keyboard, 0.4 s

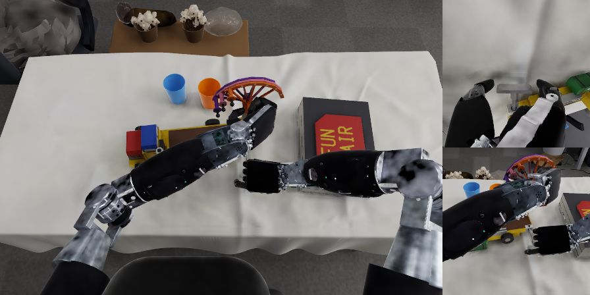R 77 745 245, -33 88 35, -94 -30 -14, 69, tips 28 -5 146, 18 84 142, 2 26 75, -14 30 76, -32 34 79. L 64 596 371, -7 51 86, 100 1 8, 19, tips -16 28 139, -5 71 136, 6 33 70, 22 35 69, 39 39 69. Camera 772, 0 91 42, 100 0 0

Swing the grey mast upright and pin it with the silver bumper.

R> d1 f1 s2 x63 thumb -1 26 -4 index -2 -23 -2 L> x19
